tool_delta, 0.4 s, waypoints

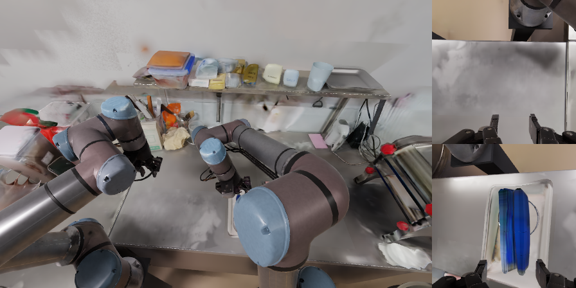R 107 707 364, 38 93 0, -93 38 0, 63. L -252 592 386, 0 100 0, -100 0 7, 41. Camera 897, 1 74 67, 100 -1 0

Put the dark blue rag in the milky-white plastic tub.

R500493468500499500499 L500500500500500500499
